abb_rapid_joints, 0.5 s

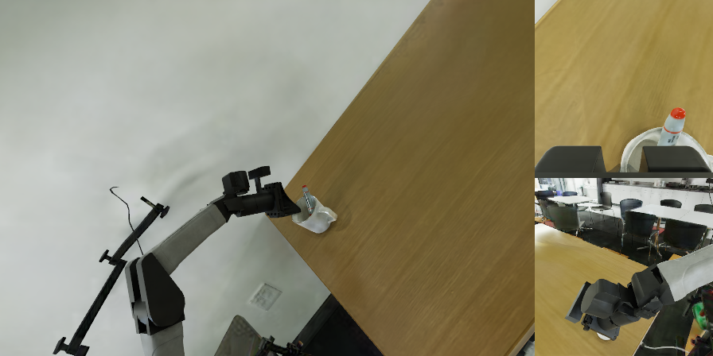R joints 25 144 117 -28 18 11, 547 206 76, 63 -4 -78, 9 -99 13, 6. Camera 372 -399 547, 28 84 -46, 46 -54 -71
MoveAbsJ [24.8,144.0,117.4,-27.8,17.6,11.1], vmax, fine, tool0;
g_MoveTo 5.6;

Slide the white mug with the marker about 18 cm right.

MoveAbsJ [23.2,140.2,118.0,-32.2,16.7,9.7], vmax, fine, tool0;
g_MoveTo 0.0;
